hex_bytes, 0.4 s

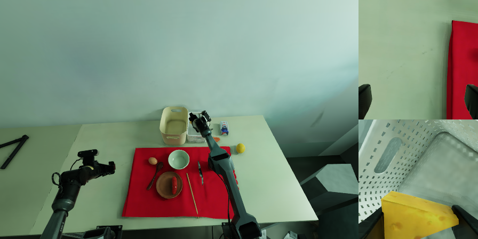R 86 862 725, -6 78 63, 50 57 -65, 65. L -392 703 329, -8 83 55, 99 0 14, 100. Camera 920, -3 75 66, 100 3 0

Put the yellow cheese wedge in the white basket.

7FB80F847800800800696800800800800800800000
